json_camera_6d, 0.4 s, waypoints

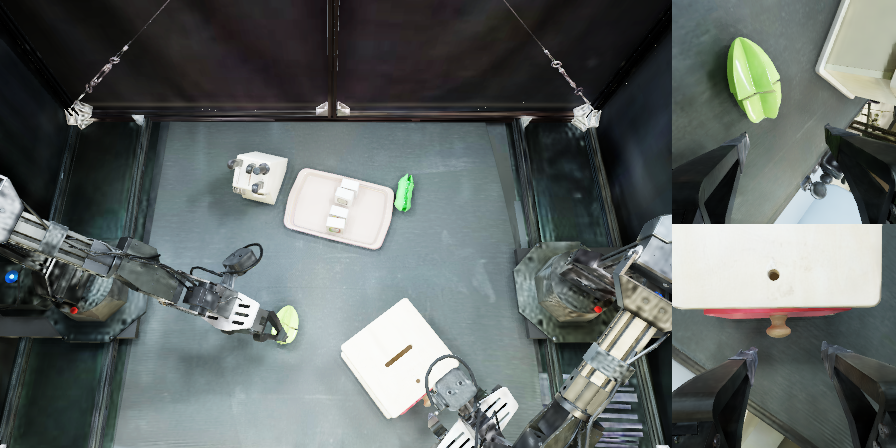R 186 311 859, -29 -4 96, 78 -58 21, 47. L -121 204 933, 64 43 63, 71 -2 -71, 60. Camera 1016, 1 -37 -93
{"right": {"position": [0.186, 0.311, 0.859], "rotation": [-0.548, -0.812, -0.202, 0.785, -0.582, 0.213], "gripper": 0.047}, "left": {"position": [-0.121, 0.204, 0.933], "rotation": [0.289, -0.903, 0.318, 0.708, -0.023, -0.706], "gripper": 0.060}}

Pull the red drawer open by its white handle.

{"right": {"position": [0.183, 0.317, 0.866], "rotation": [-0.525, -0.833, -0.176, 0.808, -0.553, 0.202], "gripper": 0.046}, "left": {"position": [-0.121, 0.204, 0.933], "rotation": [0.289, -0.903, 0.318, 0.707, -0.023, -0.706], "gripper": 0.060}}
